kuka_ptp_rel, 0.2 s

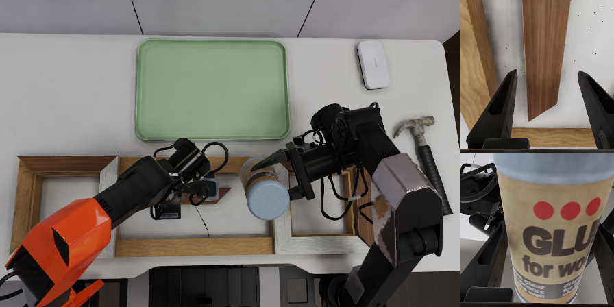R joints 14 115 -87 80 76 42, 238 -104 177, -32 92 -23, -81 -39 -43, 69. L joints -48 115 -87 56 0 42, 229 80 40, 0 -5 -100, -100 -3 1, 56. Camera 146 1 873, 21 -6 -98, -2 -100 6

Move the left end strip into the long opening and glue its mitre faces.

R: GRIP(47.2)
L: PTP_REL {A1 1.15, A2 -1.82, A3 -0.57, A4 2.04, A5 -0.10, A6 1.23}
L: GRIP(56.5)
